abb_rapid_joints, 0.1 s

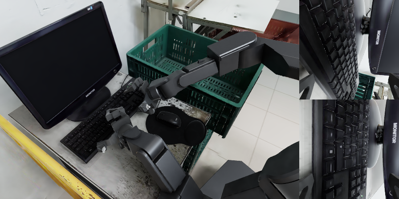R joints -78 -5 101 -64 -23 10 31, 557 212 70, 61 55 -57, 58 19 79, 99. L joints 18 -17 12 110 100 63 -14, 512 334 74, 92 -3 -39, 39 0 92, 100. Camera 101 502 677, 51 -43 -75, -64 -77 0
T_ROB_R: MoveAbsJ [-78.3,-4.6,100.8,-63.7,-23.2,10.0,31.3], vmax, fine, tool0;
T_ROB_R: g_MoveTo 99.0;
T_ROB_L: MoveAbsJ [18.2,-16.9,12.1,109.6,99.7,63.3,-13.7], vmax, fine, tool0;
T_ROB_L: g_MoveTo 100.0;

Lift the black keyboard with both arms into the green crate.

T_ROB_R: MoveAbsJ [-76.4,-4.9,100.0,-62.5,-22.9,10.3,30.9], vmax, fine, tool0;
T_ROB_L: MoveAbsJ [19.3,-17.1,12.0,110.8,99.7,63.0,-13.7], vmax, fine, tool0;
T_ROB_L: g_MoveTo 99.2;
